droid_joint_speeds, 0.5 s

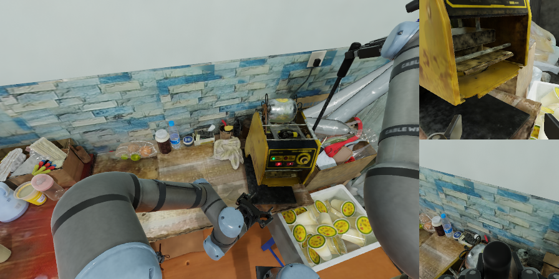R joints -115 -96 -65 -82 142 -55, 556 -478 716, 60 59 -55, 69 -72 -3, 32. L joints -143 -111 -119 -144 -97 178, 307 -265 193, 68 -69 -26, -71 -70 0, 88. Camera -67 -60 988, 67 4 -74, 4 -100 -2

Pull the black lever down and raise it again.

[0.07, -0.29, 0.31, -0.03, -0.01, 0.25, 0.65, 0.00, 0.00, 0.00, 0.00, 0.00, 0.00, 0.00]
